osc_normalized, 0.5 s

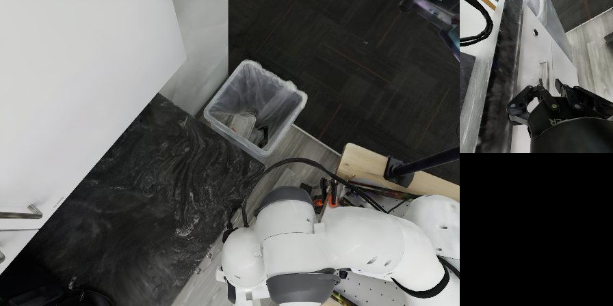R 402 123 -118, 44 -66 -61, -72 14 -68, 38. Camera 426 112 998, 10 -24 -97, -92 -40 1

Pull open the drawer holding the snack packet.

[0.005, -0.012, -0.012, -0.002, -0.001, -0.002, 0.13]
